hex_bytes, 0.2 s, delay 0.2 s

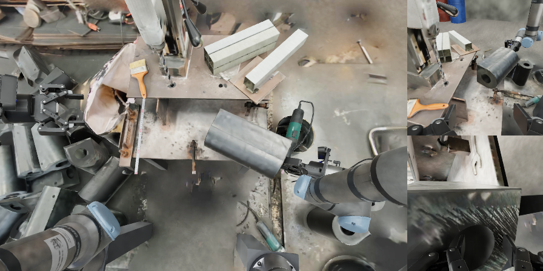R 252 836 150, -83 44 33, 40 90 -18, 57. L -371 527 253, 84 50 19, 22 1 -98, 82. Camera 893, -5 95 31, 100 5 0

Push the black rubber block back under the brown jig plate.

7E77F981C8008108045A28008008008008008000FD
